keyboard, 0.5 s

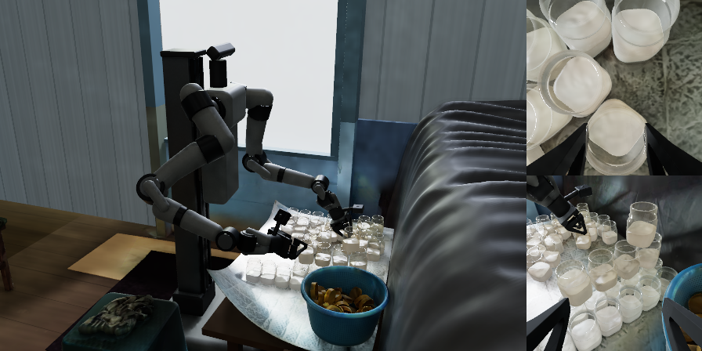R 109 745 1410, 74 27 61, 64 0 -77, 74. L 349 902 1763, 49 85 -17, -33 0 -94, 45. Base. Camera 978, 0 34 94, 100 0 0

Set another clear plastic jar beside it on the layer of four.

R> x1 L> a1 r13 e1 x6
